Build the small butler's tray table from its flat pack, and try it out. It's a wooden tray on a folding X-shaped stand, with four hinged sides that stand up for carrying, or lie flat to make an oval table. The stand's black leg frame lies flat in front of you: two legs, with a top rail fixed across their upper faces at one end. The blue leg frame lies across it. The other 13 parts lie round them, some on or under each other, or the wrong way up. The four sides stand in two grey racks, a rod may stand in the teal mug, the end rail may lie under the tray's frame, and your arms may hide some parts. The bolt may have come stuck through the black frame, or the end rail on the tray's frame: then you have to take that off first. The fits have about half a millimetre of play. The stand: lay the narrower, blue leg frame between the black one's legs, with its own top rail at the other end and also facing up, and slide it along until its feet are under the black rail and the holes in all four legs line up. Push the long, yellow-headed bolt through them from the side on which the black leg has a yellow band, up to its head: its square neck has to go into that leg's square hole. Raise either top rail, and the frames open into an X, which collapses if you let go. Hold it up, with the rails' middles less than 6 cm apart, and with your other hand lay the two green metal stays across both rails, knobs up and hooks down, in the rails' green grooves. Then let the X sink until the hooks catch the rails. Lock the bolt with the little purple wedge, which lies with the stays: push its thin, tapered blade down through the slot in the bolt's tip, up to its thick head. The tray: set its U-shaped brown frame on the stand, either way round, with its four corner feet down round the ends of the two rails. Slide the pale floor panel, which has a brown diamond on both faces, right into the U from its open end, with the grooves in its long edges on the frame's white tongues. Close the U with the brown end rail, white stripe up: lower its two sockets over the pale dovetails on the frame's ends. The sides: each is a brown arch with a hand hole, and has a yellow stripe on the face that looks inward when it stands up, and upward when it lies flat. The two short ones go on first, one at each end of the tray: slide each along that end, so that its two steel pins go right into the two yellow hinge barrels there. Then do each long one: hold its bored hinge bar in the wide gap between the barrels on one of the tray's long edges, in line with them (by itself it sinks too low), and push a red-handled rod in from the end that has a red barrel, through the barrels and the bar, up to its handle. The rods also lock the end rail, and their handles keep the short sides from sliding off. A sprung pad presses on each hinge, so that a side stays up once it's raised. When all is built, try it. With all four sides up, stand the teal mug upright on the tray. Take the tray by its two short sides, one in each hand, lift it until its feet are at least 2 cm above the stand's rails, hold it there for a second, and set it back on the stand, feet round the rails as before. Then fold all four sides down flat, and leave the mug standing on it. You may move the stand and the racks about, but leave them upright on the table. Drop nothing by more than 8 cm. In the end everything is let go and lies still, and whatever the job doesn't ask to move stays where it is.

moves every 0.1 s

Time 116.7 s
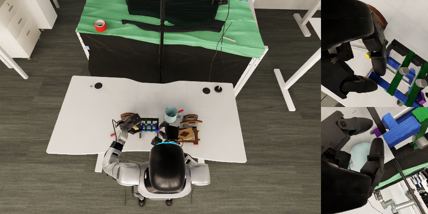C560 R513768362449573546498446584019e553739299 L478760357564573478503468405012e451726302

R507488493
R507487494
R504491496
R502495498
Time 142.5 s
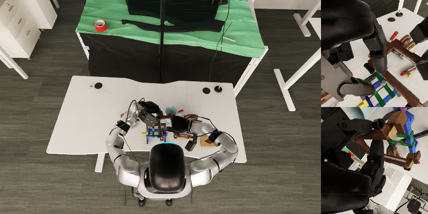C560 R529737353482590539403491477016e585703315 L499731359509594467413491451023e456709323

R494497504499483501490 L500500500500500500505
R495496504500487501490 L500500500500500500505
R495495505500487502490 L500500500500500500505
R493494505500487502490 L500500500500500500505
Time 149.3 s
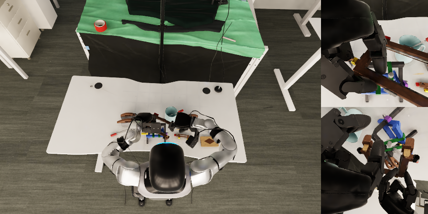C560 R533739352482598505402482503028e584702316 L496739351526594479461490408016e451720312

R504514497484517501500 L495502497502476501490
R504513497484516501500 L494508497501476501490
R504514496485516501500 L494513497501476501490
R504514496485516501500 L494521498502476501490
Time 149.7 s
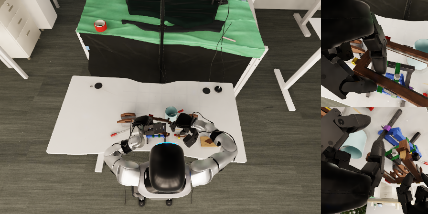C560 R535744352482598491405485526028e585703315 L495742350531594486487490401016e453722311

R504514496485516501500 L494527497501476501490
R502509497489511501500 L495520498501484501490
R502509496489511501500 L495509500502491502490
R503511496488513500500 L496502502503497502490e504507494
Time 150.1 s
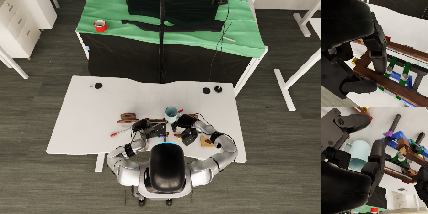C560 R537748352479596481411489543028e585705313 L494748348532594491504489401016e456726309

R504514495485515500500 Le505508493
R505514496485516500500
R502510496489510501500 L498498502503499501490
R501509495490509501500
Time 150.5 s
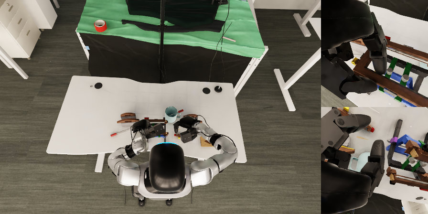C560 R539751352476593471419497559028e586706312 L494748349532595493505491401016e457728308

R500509495491509501500
R501510496490510500500
R500509496491509501500 Le506507494
R500509496491509501500 Le507508493
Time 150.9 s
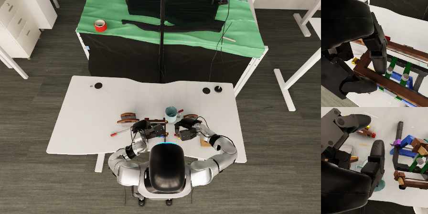C560 R540754351472590465427504569029e585707312 L494748348532594493505491401016e458729307

R501510495491509501500 L499499502
R500507496492507501500 L498498502
R498504497495503501500 L500500500
R498502498 Le504504497
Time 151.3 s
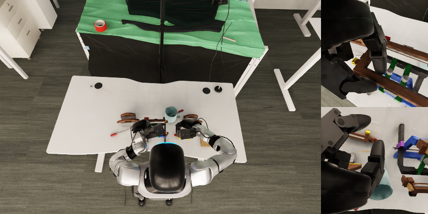C560 R541756351469587460433510573029e585708312 L494748349532595494505492400016e459730306

R498501498
R498501498
R497501498
R498500498
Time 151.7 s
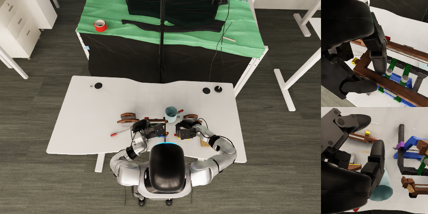C560 R541756350469586460433510574029e585708312 L494748349532595494505492400016e459730305

R498500498
hold
hold
hold
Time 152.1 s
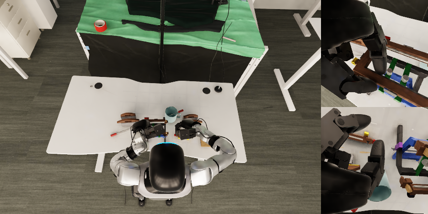C560 R540756350469586460432510573029e585708312 L494748349532595494505492400016e459731305

hold
L500502499
L501503499500499500490
L501504499
L501504500501498501490
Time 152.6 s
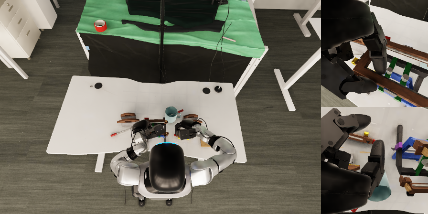C560 R540756350469586460432510573029e585708312 L494749348532594494506492401016e460731304

L501504499e507506494
Le506505495
L499502500
L498503501
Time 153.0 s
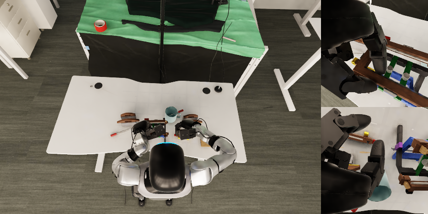C560 R540756350469586460432510573029e585708312 L494750348532595495507492401016e462733303

L500505500
L501505500
L501506500e506506492
L501507499e506506491
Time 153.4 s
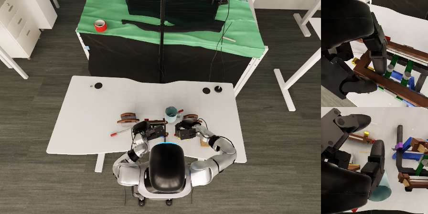C560 R540756350469586460433510573029e585708312 L494752348532595495507492401016e462734301

L499507500
L500505500
L501503500
L501502500
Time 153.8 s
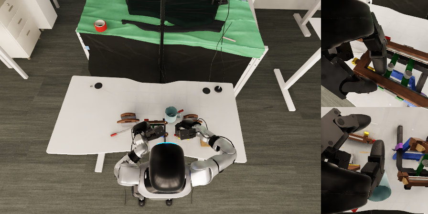C560 R540756350469586460433510573029e585708312 L494753348531595496507493401016e464735299

L501502499
L501502499
L501502499
L501502498
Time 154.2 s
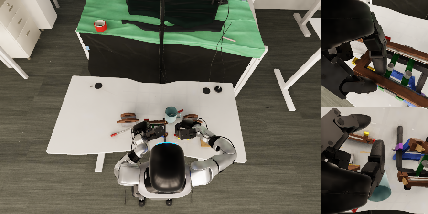C560 R540756350469586460433510573029e585708312 L494753349531595496507493400016e464735299

L501502498
L500500500500500500490
hold
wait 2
R514504501502505497540 L500500500500500500517
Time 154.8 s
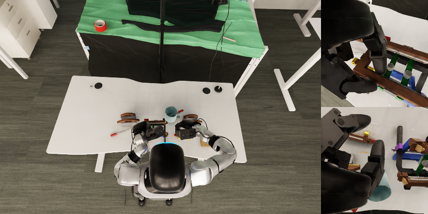C560 R541756350469586460433510574032e586708311 L494753349531595496507493400016e464735299

R527507501504509494540 L500500500500500500517
R536509501505511492539 L500500500500500500514
R536509502506511491527 L500500500500500500510
R536510502506511491519 L498494500500500500508
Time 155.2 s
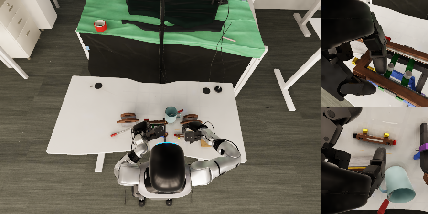C560 R553759350472591469444511582064e589706307 L494753349532595496508493401021e463735299

R537510502505512491513 L496487500500500500507
R538510502505512491509 L490477502503504496506
R540510503505512491507 L486471505507507493505
R541510502506512491506 L484475506509511488505
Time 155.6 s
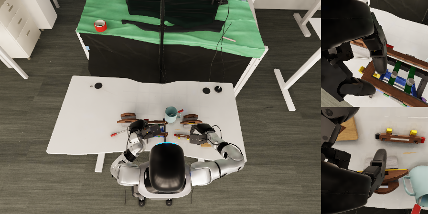C560 R565763350478595478457511590069e591705303 L489747349535594497503495400022e459733299

R541510502506513491505 L484480507510512486505
R541510502506513490505 L483487508511514484505
R541510502505513490505 L482490509512514484505
R543511501505513490505 L481493509512514484505
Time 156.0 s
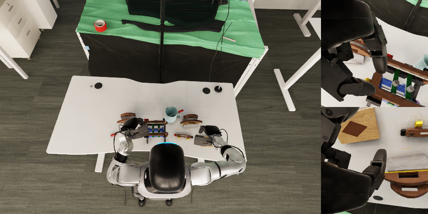C560 R577766350484598487471508595070e592705300 L483745352550587500488506401022e455733292

R543511501505513490505 L482493508513514484505
R531507501503508492505 L488494505509509488505
R526507500503507493505 L489497504508508489505
R525507499502507494505 L489500504507508490505
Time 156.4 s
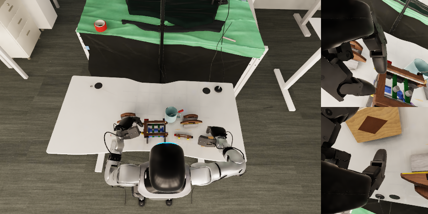C560 R587768350491599493482505598070e592706299 L479745354561579501478518404022e453732290

R527508499502508494505 L488502504507509490505
R519505499501506496500 L492498504506506493505
R516505498501505496500 L493500504506504494505
R515505498501504496500 L493502504505504494505
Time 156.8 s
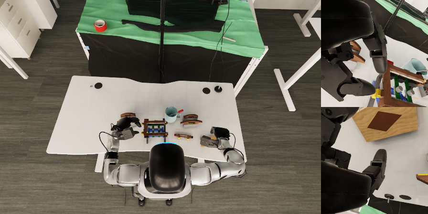C560 R592770350495600496488503599070e592707299 L477747355567574500473524407023e452732291

R516506498501505496500 L493503504505504494505
R514505497500504497500 L494502503504504494505
R513505497500503497500 L494502503504503495505
R512505497500503497500 L495501503504503495505
